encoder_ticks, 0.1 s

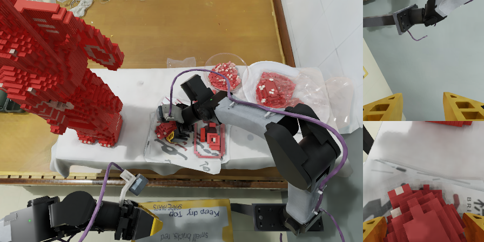R joints 39 122 76 -18 -43 -49, 283 59 37, -19 73 -65, 98 19 -7, 66. L joints -72 25 20 -16 26 -75, 5 72 197, -15 -93 -32, -14 -30 94, 35. Camera 61 15 747, 33 0 -94, 0 -100 0
2496,3437,2910,1848,1557,1491,66,1230,2332,2277,1864,2339,1191,35

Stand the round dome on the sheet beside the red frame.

2472,3348,2764,1957,1538,1485,25,1230,2332,2277,1864,2339,1191,36
